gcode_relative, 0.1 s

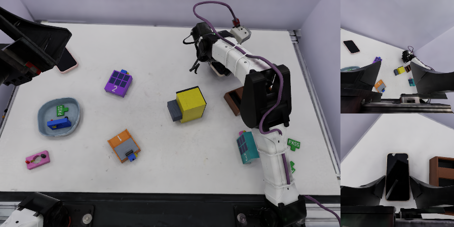R 550 -240 40, 45 -74 -51, -85 -52 0, 75. L 269 214 416, 97 -22 -9, -13 -83 55, 95. Camera -2 8 698, 44 -3 -90, 0 -100 3

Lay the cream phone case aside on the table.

T1 G91 G1 X1.3 Y0.6 Z0.5 A0.0 B-0.3 C0.5 S33.9
